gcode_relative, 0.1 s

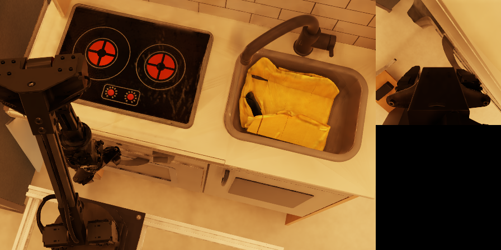R 135 43 -108, 9 5 -100, 76 -64 4, 56. Camera -10 -163 796, 28 6 -96, 21 -98 0

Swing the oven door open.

G91 G1 X0.1 Y-0.1 Z-2.7 A-0.2 B0.2 C0.0 S56.0
